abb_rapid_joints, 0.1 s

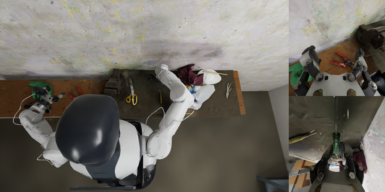R joints 14 -58 -51 -65 -20 -33 42, 508 -357 75, 9 -18 -98, 97 -22 13, 23. L joints 103 -68 -139 -108 37 -57 -45, 371 462 281, 88 -37 -31, -41 -91 -6, 111. Camera 75 -176 1242, 24 0 -97, -1 -100 0
T_ROB_R: MoveAbsJ [13.9,-57.9,-50.7,-64.9,-19.5,-32.8,41.9], vmax, fine, tool0;
T_ROB_R: g_MoveTo 23.1;
T_ROB_L: MoveAbsJ [102.6,-68.4,-139.1,-107.7,36.6,-57.2,-44.7], vmax, fine, tool0;
T_ROB_L: g_MoveTo 111.2;

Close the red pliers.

T_ROB_R: MoveAbsJ [14.7,-56.1,-49.2,-68.6,-10.6,-27.0,48.3], vmax, fine, tool0;
T_ROB_R: g_MoveTo 0.0;
T_ROB_L: MoveAbsJ [106.4,-62.9,-133.5,-104.5,50.0,-57.3,-31.8], vmax, fine, tool0;
